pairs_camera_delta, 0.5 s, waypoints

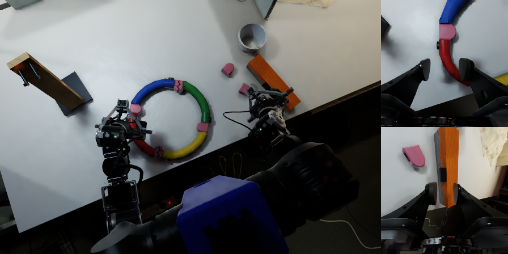R 257 -106 862, 23 -53 81, 64 -55 -54, 35. L -200 -7 861, -1 -17 99, 99 11 2, 62. Camera 919, 0 -16 -99

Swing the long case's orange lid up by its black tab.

R: position x=-3 y=-17 z=+11 rotation rx=-1.4 ry=+4.7 rz=-0.2 grip=-1 | L: position x=+0 y=-32 z=+8 rotation rx=-3.4 ry=+1.8 rz=+1.6 grip=-1
